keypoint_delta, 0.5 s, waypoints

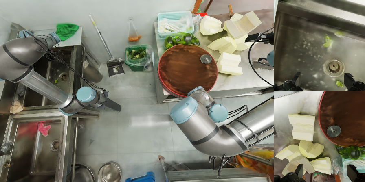R 586 550 406, 9 87 49, -99 1 15, 87. L -888 929 605, -14 99 3, 32 7 -95, 87. Camera 980, -7 96 25, 100 7 0

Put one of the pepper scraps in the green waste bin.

L385653360572494510470511438
